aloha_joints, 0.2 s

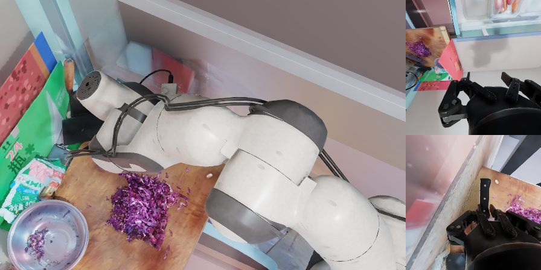R joints 11 33 -21 -110 -4 119 -32, 507 -382 51, -41 -18 -90, -40 92 0, 31. L joints 3 -64 7 -161 4 127 6, 350 306 399, 50 2 -87, 2 100 3, 88. Camera 204 31 1250, 19 -37 -91, -89 -46 0
[0.048, -1.116, 0.121, -2.811, 0.070, 2.223, 0.107, 1.00, 0.184, 0.569, -0.359, -1.917, -0.068, 2.080, -0.552, 0.35]

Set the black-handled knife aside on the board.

[0.048, -1.116, 0.121, -2.811, 0.070, 2.223, 0.107, 1.00, 0.193, 0.465, -0.377, -2.033, -0.058, 2.088, -0.483, 0.00]
